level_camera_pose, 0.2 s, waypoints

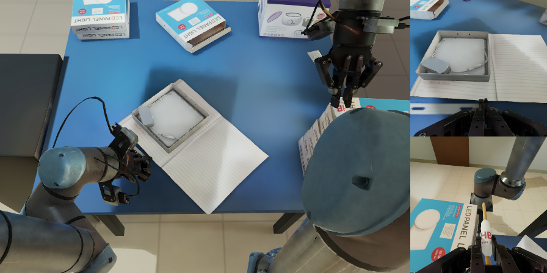R 303 546 387, -1 77 -64, -99 -8 -7, 20. L -125 815 364, 39 82 42, 73 0 -69, 2. Camera 854, 4 88 48, 100 -4 0
R576636347499577436401492493020 L469704341539582542573500431002

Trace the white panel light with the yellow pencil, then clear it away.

R570636349499578438401490488000 L467705340539582542573500431000
